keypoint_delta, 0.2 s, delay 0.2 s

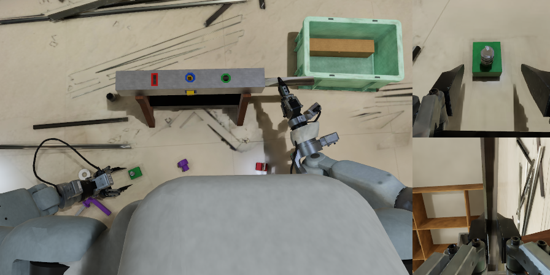R 226 958 333, -36 1 93, 0 100 -1, 10. L -281 1158 46, 66 70 27, 39 -1 -92, 61. Camera 1196, 0 99 16, 100 0 0

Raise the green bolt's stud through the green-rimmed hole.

R555496501500508499500488499 L512518509496501506499500497
